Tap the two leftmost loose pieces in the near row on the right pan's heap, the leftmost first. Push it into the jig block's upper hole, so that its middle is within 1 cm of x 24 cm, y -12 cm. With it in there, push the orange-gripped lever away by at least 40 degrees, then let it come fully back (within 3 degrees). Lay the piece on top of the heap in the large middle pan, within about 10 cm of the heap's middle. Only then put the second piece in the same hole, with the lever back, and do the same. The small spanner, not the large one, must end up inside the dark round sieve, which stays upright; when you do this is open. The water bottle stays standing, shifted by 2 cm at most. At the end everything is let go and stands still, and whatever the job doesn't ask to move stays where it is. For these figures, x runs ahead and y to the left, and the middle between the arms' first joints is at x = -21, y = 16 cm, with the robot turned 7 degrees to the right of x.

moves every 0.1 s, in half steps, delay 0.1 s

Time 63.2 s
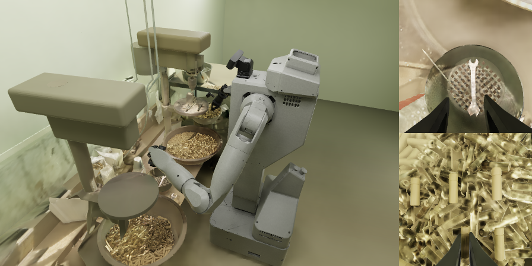C534 R523743699456588517532498595009e654684673 L435768557499589546597513478038e508727451

R496498489496498501510e501486508
R500502486
R498500486
R498500487
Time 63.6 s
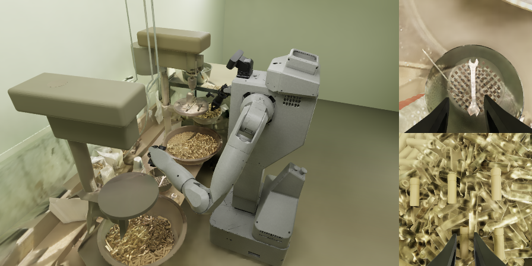C534 R523743699456588518532497595019e654682674 L435768557499589546597513478038e508727451

R498482489495498503500
R500468490497498506500
R509466497507500517500
R515474497511502528500e556516449
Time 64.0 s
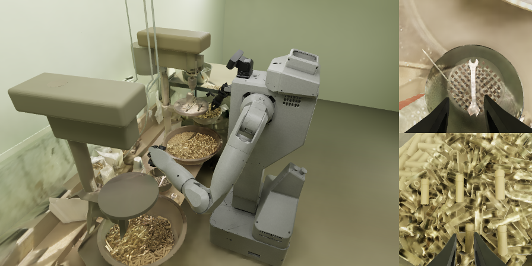C534 R522739697452586516531500595019e656683672 L435768557499589546597513478038e508727451

R526492490509502530500e565528428
R531498487507502530500
R525486494511504532500
R523478498513502533500e548556403
